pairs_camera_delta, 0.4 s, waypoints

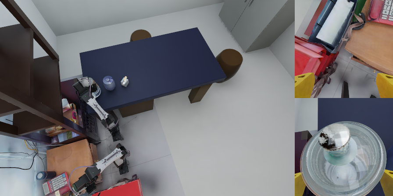R -498 -105 1330, -15 -44 89, 98 -15 9, 87. L -424 610 1095, -38 67 64, -67 -68 31, 70. Camera 1568, 0 -42 -91

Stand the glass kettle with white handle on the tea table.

R: position x=-2 y=-1 z=+9 rotation rx=-0.8 ry=+1.4 rz=-0.1 grip=-20 | L: position x=+0 y=+0 z=+0 grip=+1
